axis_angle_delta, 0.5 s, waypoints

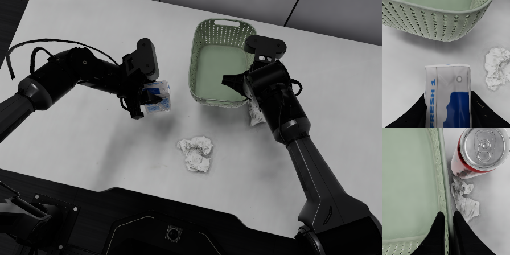R 417 -95 172, 37 2 -93, 5 -100 0, 3. L 342 118 169, 23 -54 -81, -90 -44 3, 31. Camera 109 -31 847, 25 7 -97, 26 -96 0

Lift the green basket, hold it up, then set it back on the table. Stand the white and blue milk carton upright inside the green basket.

right position: 0.0 0.3 1.1; rotation: 0.84 -0.51 0.19 1.5; gripper: 0.0
left position: 0.5 0.1 1.2; rotation: -0.21 -0.89 0.41 1.8; gripper: 0.0
